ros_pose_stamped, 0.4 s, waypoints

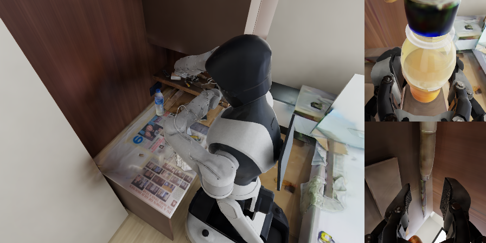R 446 -475 295, -6 -78 -63, -5 -63 78, 43. L 206 -428 333, -13 -98 -17, -99 13 1, 60. Camera -55 583 1099, 34 -57 -74, -86 -52 0
right_pose: {position: {x: 0.4457, y: -0.4747, z: 0.2950}, orientation: {x: 0.902, y: -0.034, z: -0.015, w: 0.430}}
right_gripper: {position: 0.0434}
left_pose: {position: {x: 0.2063, y: -0.4276, z: 0.3330}, orientation: {x: 0.506, y: -0.573, z: 0.423, w: 0.486}}
left_gripper: {position: 0.0604}

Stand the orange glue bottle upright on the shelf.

right_pose: {position: {x: 0.4455, y: -0.4739, z: 0.2944}, orientation: {x: 0.902, y: -0.038, z: -0.014, w: 0.430}}
left_pose: {position: {x: 0.2088, y: -0.4287, z: 0.3295}, orientation: {x: 0.507, y: -0.576, z: 0.425, w: 0.480}}
left_gripper: {position: 0.0422}
